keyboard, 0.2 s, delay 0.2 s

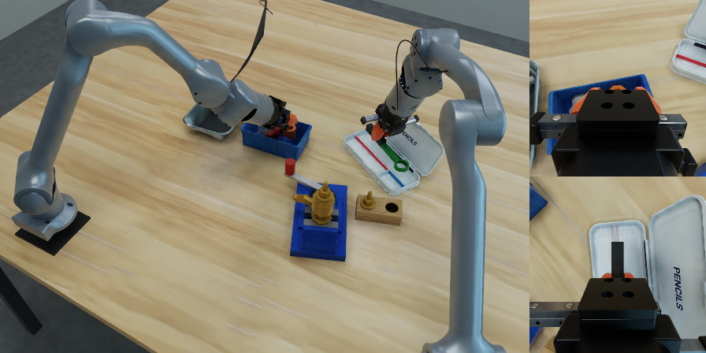R 264 790 855, -14 94 30, 92 1 39, 14. L 49 771 899, 44 67 60, 80 0 -59, 40. Camera 863, 0 74 68, 100 0 0

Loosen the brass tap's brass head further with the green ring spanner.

R> a27 r31 s30 e7 x14
